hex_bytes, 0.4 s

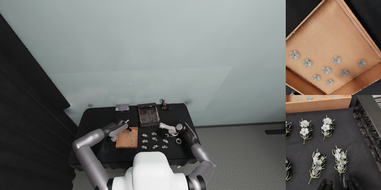R 146 1224 530, -73 67 13, 18 0 98, 16. L -148 1190 565, 16 97 20, -77 -1 64, 30. Camera 1277, -1 76 65, 100 1 0

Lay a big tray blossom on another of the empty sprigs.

79683D7958318107DFC4E86191F7D67297EB4AB945
